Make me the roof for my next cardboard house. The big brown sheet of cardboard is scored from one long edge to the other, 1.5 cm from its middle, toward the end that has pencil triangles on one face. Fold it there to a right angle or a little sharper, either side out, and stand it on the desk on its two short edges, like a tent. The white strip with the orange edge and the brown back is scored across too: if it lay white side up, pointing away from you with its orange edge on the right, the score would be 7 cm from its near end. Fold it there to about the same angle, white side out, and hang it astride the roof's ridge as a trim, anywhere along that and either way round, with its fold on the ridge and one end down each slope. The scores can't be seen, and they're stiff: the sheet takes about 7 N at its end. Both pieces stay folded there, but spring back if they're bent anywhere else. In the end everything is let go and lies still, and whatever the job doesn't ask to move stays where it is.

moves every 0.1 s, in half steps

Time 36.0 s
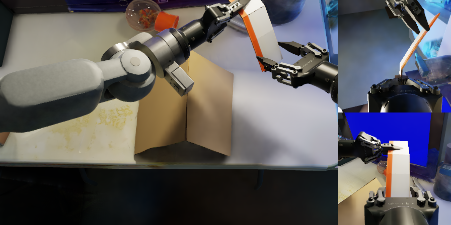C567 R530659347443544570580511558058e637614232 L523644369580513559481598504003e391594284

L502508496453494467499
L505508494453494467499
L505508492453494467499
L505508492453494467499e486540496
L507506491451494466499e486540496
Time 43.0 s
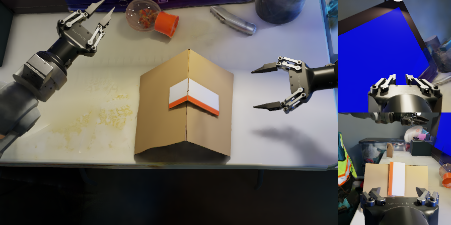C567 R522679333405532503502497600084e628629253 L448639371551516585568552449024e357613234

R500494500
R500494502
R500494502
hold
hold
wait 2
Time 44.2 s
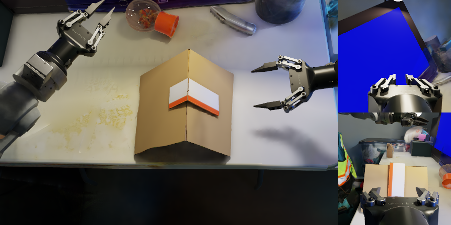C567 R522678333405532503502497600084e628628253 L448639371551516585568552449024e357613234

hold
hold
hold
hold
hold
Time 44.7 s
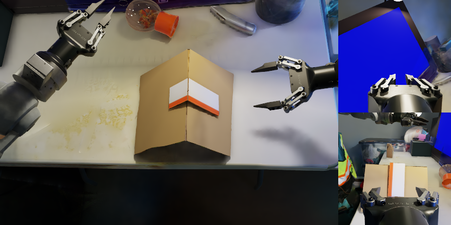C567 R522678333405532503502497600084e628628253 L448639371551516585568552449024e357613234

done
